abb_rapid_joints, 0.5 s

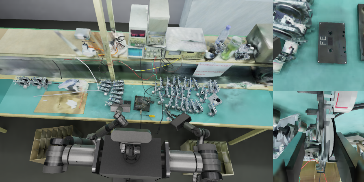R joints 89 -76 -74 -113 50 77 135, 413 -302 74, 63 46 -63, -61 79 -4, 24. L joints -99 -104 156 -113 35 107 -49, 475 122 125, 64 -1 -77, 0 -100 1, 77. Camera -120 -31 1351, 51 3 -86, 6 -100 0
T_ROB_R: MoveAbsJ [88.8,-76.1,-73.7,-113.0,49.9,76.9,135.1], vmax, fine, tool0;
T_ROB_R: g_MoveTo 24.1;
T_ROB_L: MoveAbsJ [-98.8,-104.0,155.6,-112.6,35.5,106.6,-49.3], vmax, fine, tool0;
T_ROB_L: g_MoveTo 77.2;

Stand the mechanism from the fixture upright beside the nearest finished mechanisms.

T_ROB_R: MoveAbsJ [88.7,-76.2,-73.8,-112.7,50.1,76.4,134.6], vmax, fine, tool0;
T_ROB_R: g_MoveTo 5.3;
T_ROB_L: g_MoveTo 77.0;
